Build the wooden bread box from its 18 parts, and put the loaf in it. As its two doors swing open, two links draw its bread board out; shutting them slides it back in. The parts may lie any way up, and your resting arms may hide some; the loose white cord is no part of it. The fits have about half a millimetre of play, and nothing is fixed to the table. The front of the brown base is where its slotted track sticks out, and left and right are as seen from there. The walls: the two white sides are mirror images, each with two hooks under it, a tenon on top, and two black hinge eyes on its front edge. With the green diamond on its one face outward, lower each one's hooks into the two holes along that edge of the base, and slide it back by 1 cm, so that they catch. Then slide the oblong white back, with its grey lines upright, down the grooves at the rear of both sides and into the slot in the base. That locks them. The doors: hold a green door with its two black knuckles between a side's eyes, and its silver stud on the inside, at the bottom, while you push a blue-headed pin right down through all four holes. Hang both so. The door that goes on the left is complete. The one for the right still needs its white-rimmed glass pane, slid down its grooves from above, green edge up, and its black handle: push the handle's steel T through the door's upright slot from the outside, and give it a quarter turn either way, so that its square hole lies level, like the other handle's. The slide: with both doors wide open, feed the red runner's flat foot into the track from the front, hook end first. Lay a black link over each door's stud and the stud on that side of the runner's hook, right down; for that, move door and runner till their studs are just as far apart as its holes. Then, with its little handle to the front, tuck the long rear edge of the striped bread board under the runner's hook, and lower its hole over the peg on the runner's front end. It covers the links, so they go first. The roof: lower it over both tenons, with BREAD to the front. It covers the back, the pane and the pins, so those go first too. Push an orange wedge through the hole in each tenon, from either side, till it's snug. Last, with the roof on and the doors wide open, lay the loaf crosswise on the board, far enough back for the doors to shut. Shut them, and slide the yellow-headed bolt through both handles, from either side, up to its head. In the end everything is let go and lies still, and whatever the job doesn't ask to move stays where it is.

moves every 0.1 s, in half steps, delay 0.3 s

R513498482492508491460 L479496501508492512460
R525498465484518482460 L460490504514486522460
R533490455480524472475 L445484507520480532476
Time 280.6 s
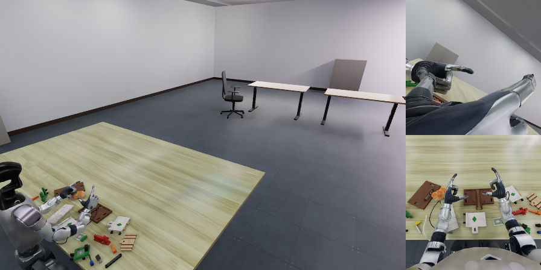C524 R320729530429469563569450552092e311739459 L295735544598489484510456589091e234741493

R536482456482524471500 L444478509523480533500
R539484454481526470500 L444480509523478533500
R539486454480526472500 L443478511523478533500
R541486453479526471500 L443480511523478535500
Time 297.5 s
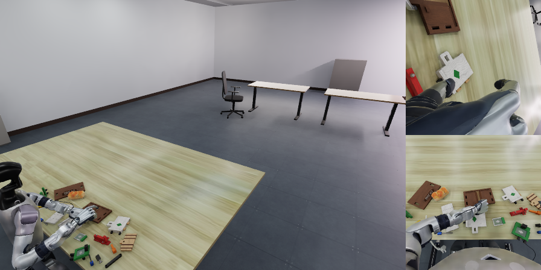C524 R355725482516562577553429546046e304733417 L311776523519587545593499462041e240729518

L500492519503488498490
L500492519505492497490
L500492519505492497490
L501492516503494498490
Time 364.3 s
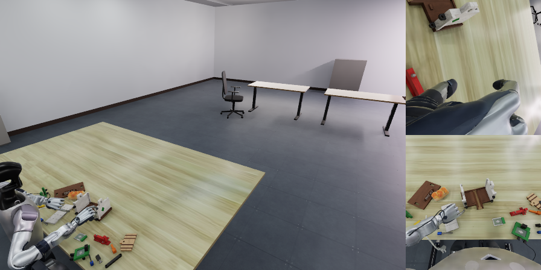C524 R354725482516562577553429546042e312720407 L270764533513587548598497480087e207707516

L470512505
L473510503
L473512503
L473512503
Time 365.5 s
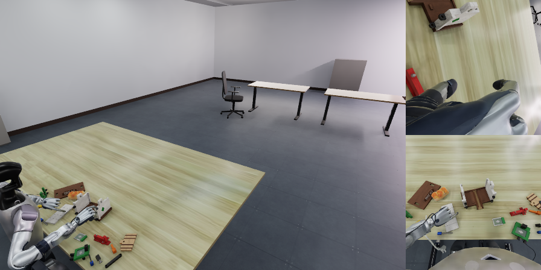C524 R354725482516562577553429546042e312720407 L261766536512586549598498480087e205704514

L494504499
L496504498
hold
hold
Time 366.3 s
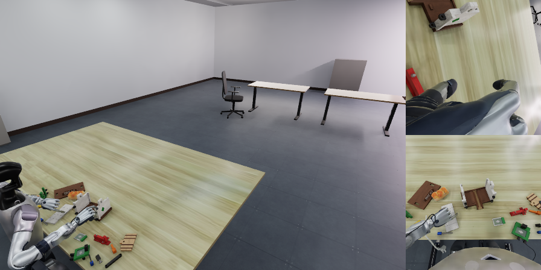C524 R354725482516562577553429546042e312720407 L259767536510587549598500480087e205704514

L502526511
L501522509
L503520508
L502518506
L503512505
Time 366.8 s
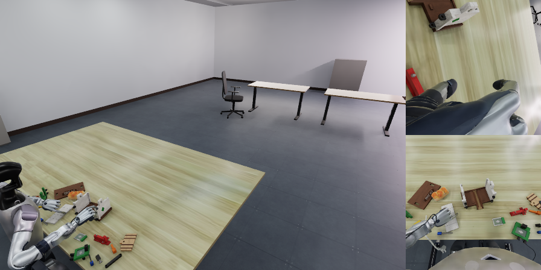C524 R354725482516562577553429546042e312720407 L260771537510587549598500480087e206707514

L502512506
L503512505
L503514505
L502508503
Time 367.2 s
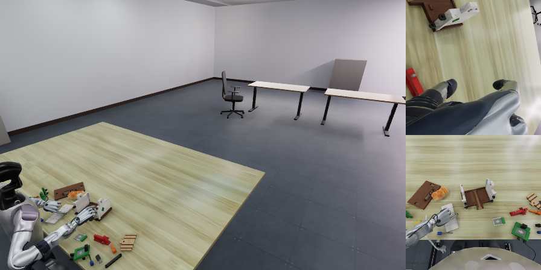C524 R354725482516562577553429546042e312720407 L260773538509587549598500480087e207709514

L504502502
hold
hold
hold
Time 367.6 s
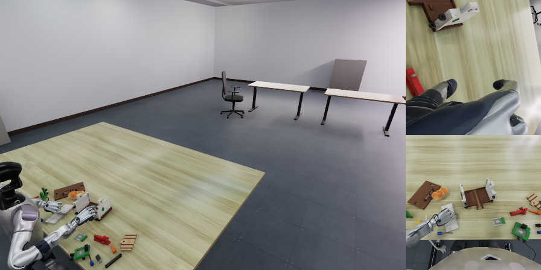C524 R354725482516562577553429546042e312720407 L260775538510587549598500480087e207711514

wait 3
L503500501502502499460
L503500501502502499460
L506500501501500497460
L503500501499500498460
L503500501499500498460
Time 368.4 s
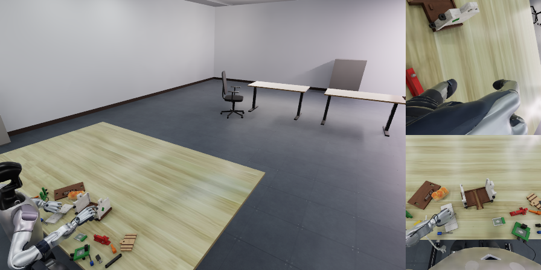C524 R354725482516562577553429546042e312720407 L260775538510587549598500479068e207711514

L500500500500500500460
hold
hold
hold
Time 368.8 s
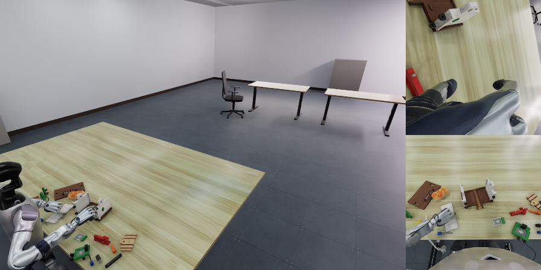C524 R354725482516562577553429546042e312720408 L260775539511587549598500479068e207710514

hold
R492512524505488504484 L500476500
R485524547513476509484 L500452500
R477534564518466513491 L505426504493504497490
R470536564517464515500 L510414508490506495490
R476528541509474511500 L509438506490506495490
R477522534508478509500 L511440502487508494490
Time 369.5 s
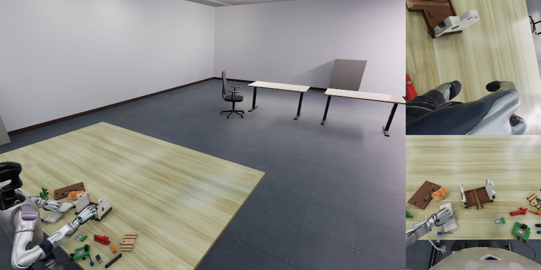C524 R353727487508558581550427547029e315722410 L259771539509586549598502478068e206707514

R477516534510478508500 L513432506483508496490
R475512542513476509500 L510414515485508498490
R472514542511474510500 L518414505481510496490
R471512540511474510500 L521416503478510495490
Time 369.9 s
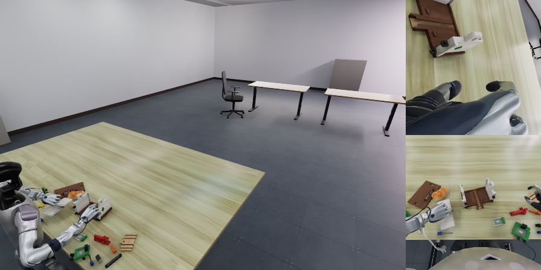C524 R349731495492552585546426549029e319725416 L260760541512589544597500475068e205697515

R470512538511474510500 L523418502478510495490
R469508537511472510500 L529420501479510497490
R468506535510472508500 L535422499479508497490
R468504532510472508500 L542424495479510497490
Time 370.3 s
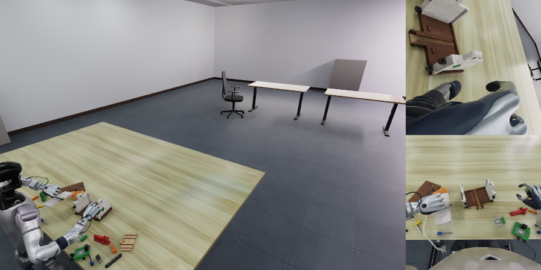C524 R345733503477545586542424551029e323728422 L263745542515593534595496469068e206689516

R468502532510472508500 L551434487477510498490
R467500530512472507500 L559440484477508498490
R469498529510472508500 L563446479479508497490
R470498527509472506500 L566452477481508496490
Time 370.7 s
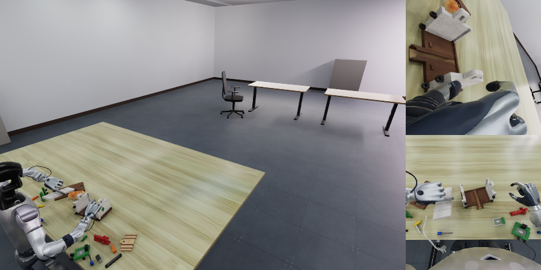C524 R339733509462539584536423552029e326729428 L269733541517596522592492463068e209688518

R471496526509472506500 L569458475481508496490
R472494523509472506500 L571464474481506496490
R472492520508472505500 L573468473481506496490
R474488519507470503500 L574472471482504495490
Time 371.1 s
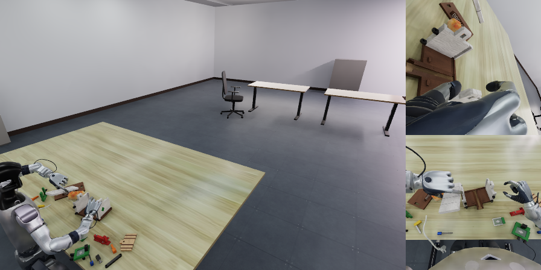C524 R334733514446531578530421553029e329730437 L282725536518598508589488457068e217691525

R476486518507470503500 L577472472482504495490
R482482516507470503500 L574474474485504495490
R484482512505474504500 L569474477485504495490
R489482509504478502500 L559476481487502494490e551512510
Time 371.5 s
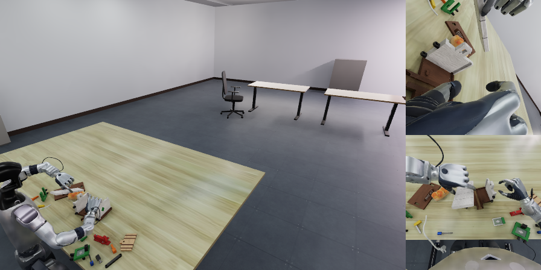C524 R329731518433527569522419554029e332729444 L294723531517598498587484454068e227693530

R491484508504482502500 L548478486490500495490e542510506
R494486506504486502500 L537476491493500493490
R496482505503486501500 L522476500497498492490
R499474506503486501500 L513476501497498492490
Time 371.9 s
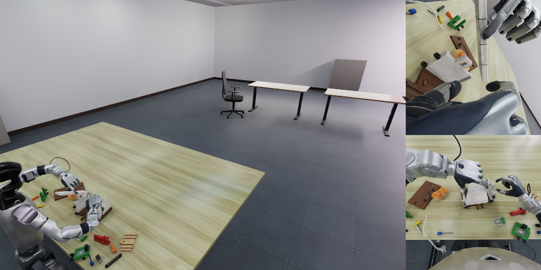C524 R327729520425525561517418555029e334727451 L303722526516598491586481452068e235695532

R502470506504486500500 L511476502500498493490
R503472505503488501500 L510476501500500493490
R503474505503488501500 L510476501500500493490
R500476504503488501500 L507478500500500493490
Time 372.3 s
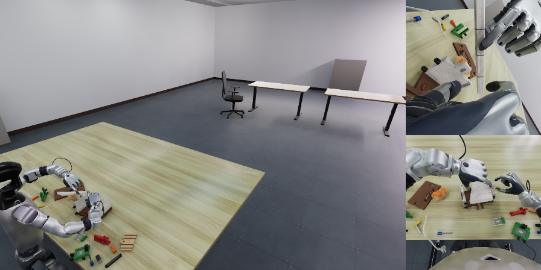C524 R327727520420525555512417555029e335724455 L306722526516598489586480453068e238696533

R503476505504490500500 L506482498498500494490
R500482504503492501500 L504488500
R499488503 L503492501
R502488503
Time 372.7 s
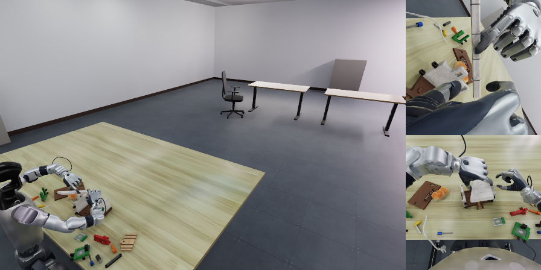C524 R327723521416524549509417555029e337721460 L307720526518598489586479453068e238696533

R500488504
R500488504
R500486504
R500488504
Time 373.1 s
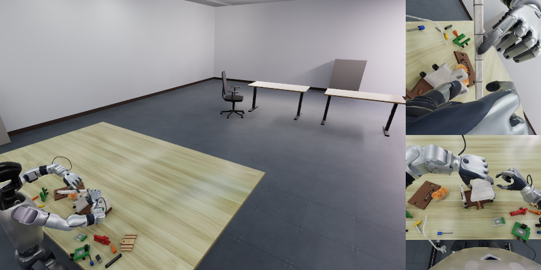C524 R327723521415524547508417556029e337720462 L307719526519597489585478453068e238696533

R499492503
hold
hold
hold
